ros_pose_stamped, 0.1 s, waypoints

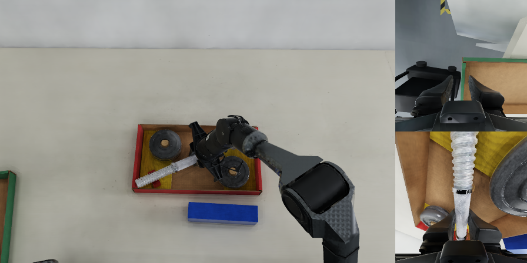R 332 -1 32, 3 37 -93, -88 -44 -21, 24. L -107 611 65, 1 -6 -100, 99 15 1, 36. Camera 11 0 909, 42 0 -91, 2 -100 1
right_pose: {position: {x: 0.3323, y: -0.0009, z: 0.0322}, orientation: {x: -0.844, y: 0.502, z: 0.082, w: 0.171}}
right_gripper: {position: 0.0242}
left_pose: {position: {x: -0.1072, y: 0.6110, z: 0.0646}, orientation: {x: 0.651, y: 0.759, z: -0.017, w: 0.024}}
left_gripper: {position: 0.0360}

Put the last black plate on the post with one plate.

right_pose: {position: {x: 0.3324, y: -0.0018, z: 0.0286}, orientation: {x: -0.847, y: 0.500, z: 0.078, w: 0.164}}
right_gripper: {position: 0.0000}
left_pose: {position: {x: -0.1073, y: 0.6113, z: 0.0655}, orientation: {x: 0.650, y: 0.760, z: -0.017, w: 0.023}}
left_gripper: {position: 0.0347}
